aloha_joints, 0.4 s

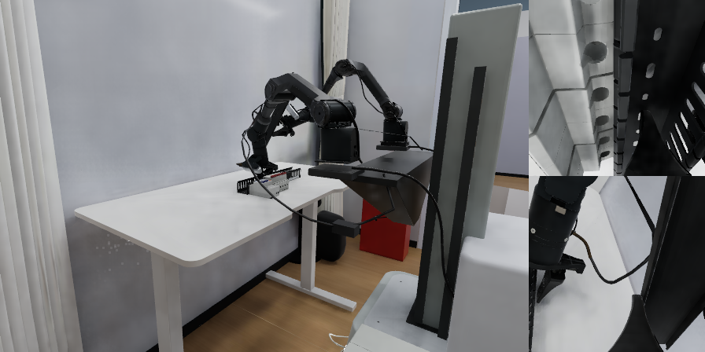R joints 3 129 -69 -71 -55 -6, 477 -112 231, 50 80 -33, 76 -23 60, 51. L joints -26 156 -111 -22 39 -101, 428 9 23, 4 -32 -95, 100 -2 5, 33. Camera -316 1052 314, 57 -79 -21, -81 -58 0
[-0.456, 2.717, -1.941, -0.379, 0.684, -1.762, 0.33, 0.049, 2.244, -1.211, -1.232, -0.962, -0.106, 0.51]

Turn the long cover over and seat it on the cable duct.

[-0.432, 2.680, -1.892, -0.475, 0.671, -1.651, 0.35, 0.049, 2.244, -1.211, -1.232, -0.962, -0.106, 0.10]
